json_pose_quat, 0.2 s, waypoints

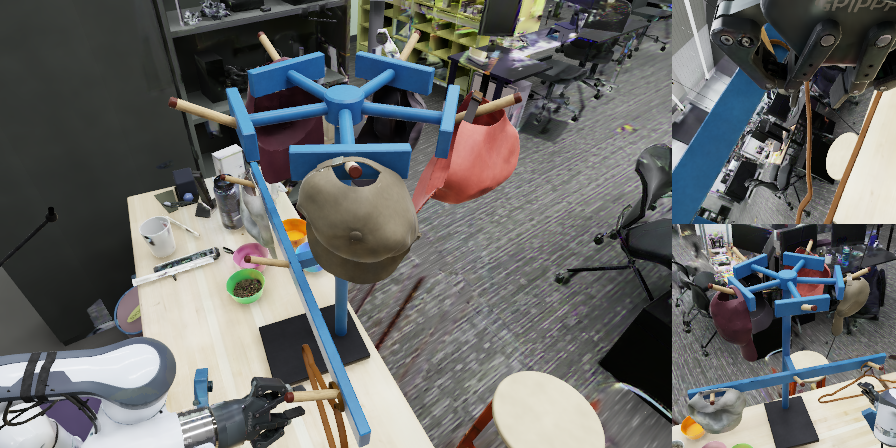R 595 -224 284, 94 16 -31, -21 -45 -87, 40. Camera 552 -579 1039, 23 71 -67, 95 -31 0
{"arm": {"position": [0.595, -0.224, 0.284], "rotation": [0.361, -0.715, 0.379, -0.463], "gripper": 0.040}}

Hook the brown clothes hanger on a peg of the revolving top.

{"arm": {"position": [0.641, -0.222, 0.271], "rotation": [0.350, -0.718, 0.377, -0.470]}}
